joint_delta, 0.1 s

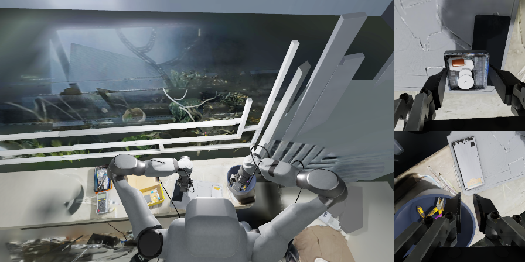R joints 71 46 -123 116 11 19 -40, 364 -164 210, 0 24 -97, 37 90 22, 19. L joints 145 57 -84 -104 12 -18 57, 386 125 95, 0 1 -100, -1 100 1, 53. Camera -83 39 1470, 56 2 -83, 4 -100 1

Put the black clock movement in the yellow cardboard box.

R500500500500500500500501 L484444516468510501499460
